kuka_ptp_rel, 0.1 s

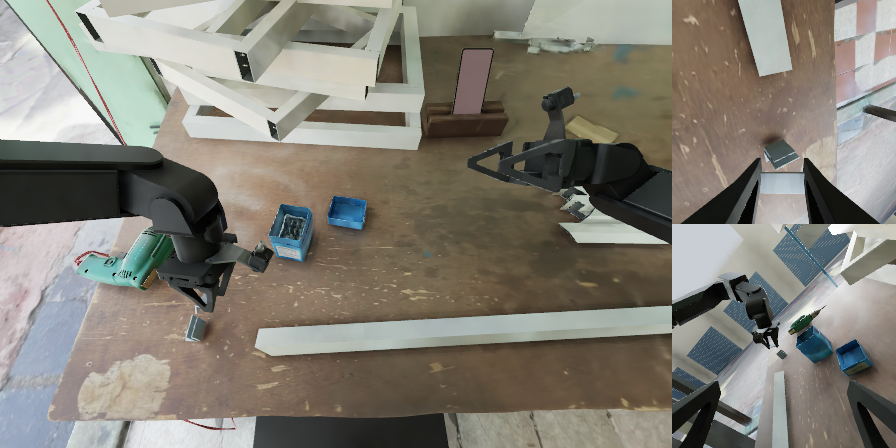R joints -43 49 71 -64 -126 69 47, 523 -203 210, 1 100 -1, 70 -1 -71, 99. L joints 70 -47 -110 99 78 -47 -70, 354 224 102, -48 2 -88, -86 17 48, 32. Torso joints 14. Base. Camera 217 25 560, 51 1 -86, 0 -100 -2

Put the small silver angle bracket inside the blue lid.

R: GRIP(99.6)
L: PTP_REL {A1 0.42, A2 1.69, A3 0.68, A4 -1.04, A5 -1.15, A6 -3.05, A7 0.71}
L: GRIP(24.7)
